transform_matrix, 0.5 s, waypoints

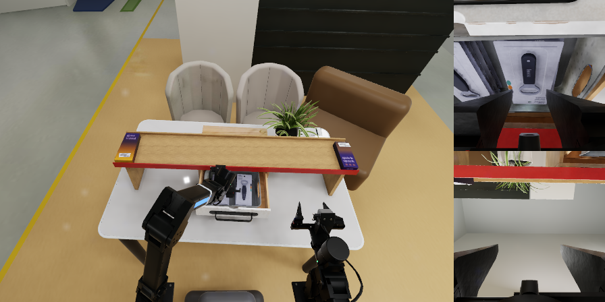R 245 -272 351, 100 -3 -3, 3 100 -2, 84. L 403 47 195, 54 -7 -84, 9 100 -2, 42. Camera -116 57 1095, 63 -4 -77, -2 -100 3
right matrix: -0.030 0.028 0.999 0.245 -0.015 1.000 -0.028 -0.272 -0.999 -0.015 -0.030 0.351; gripper: 0.084
left matrix: -0.837 0.091 0.540 0.403 0.064 0.996 -0.070 0.047 -0.544 -0.025 -0.839 0.195; gripper: 0.042

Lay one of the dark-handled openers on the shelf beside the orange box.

right matrix: -0.031 0.028 0.999 0.245 -0.015 1.000 -0.028 -0.272 -0.999 -0.015 -0.030 0.351
left matrix: -0.836 0.087 0.542 0.397 0.057 0.996 -0.071 0.048 -0.546 -0.029 -0.837 0.181; gripper: 0.043
